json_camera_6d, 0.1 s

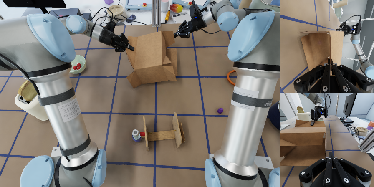R 203 -342 928, -77 27 58, 6 -87 49, 1. L -47 -247 870, 91 38 18, 34 -42 -84, 3. Camera 775, -8 -49 -87
{"right": {"position": [0.203, -0.342, 0.928], "rotation": [-0.638, -0.411, -0.651, 0.062, -0.870, 0.489], "gripper": 0.001}, "left": {"position": [-0.047, -0.247, 0.870], "rotation": [0.243, -0.822, 0.515, 0.339, -0.425, -0.839], "gripper": 0.003}}

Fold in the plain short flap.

{"right": {"position": [0.195, -0.327, 0.921], "rotation": [-0.636, -0.412, -0.653, 0.061, -0.870, 0.490], "gripper": 0.000}, "left": {"position": [-0.047, -0.247, 0.870], "rotation": [0.243, -0.822, 0.515, 0.340, -0.425, -0.839], "gripper": 0.000}}
